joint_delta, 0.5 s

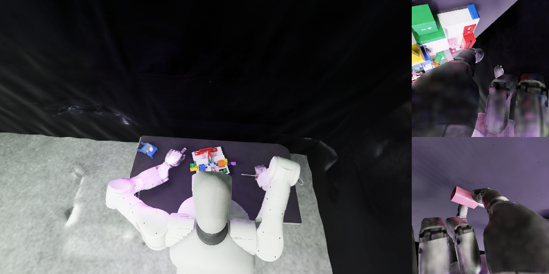R joints 123 -14 -97 102 -38 -40 -12, 431 -314 48, 0 -6 -100, -98 21 -1, 16, tips -37 -83 196, -34 -105 195, -18 -75 99, 1 -78 91, 19 -87 80. L joints 78 -59 -22 89 -132 -47 -32, 524 203 133, 71 -35 -62, 63 -9 77, 31, tips -44 76 197, -42 115 198, -17 75 101, 3 76 93, 21 82 84. Camera -86 36 1324, 53 2 -85, 8 -100 2

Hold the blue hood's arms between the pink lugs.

R500500500500500500500493t500500500i500499500 L419474586500534478500502t500501500
